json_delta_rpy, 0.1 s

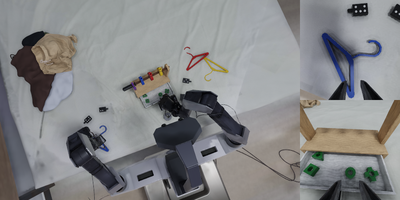R 333 -65 63, 61 11 -78, 17 -98 0, 29. L 207 392 77, 2 0 -100, 36 -93 1, 22. Camera 173 82 1302, 14 -5 -99, -34 -94 0

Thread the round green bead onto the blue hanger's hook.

{"right": {"position": {"x": 9.4, "y": 1.3, "z": -8.9}, "rotation": {"roll": -0.3, "pitch": -0.3, "yaw": -0.4}, "grip": 0.32}, "left": {"position": {"x": -0.2, "y": 0.8, "z": -11.8}}}
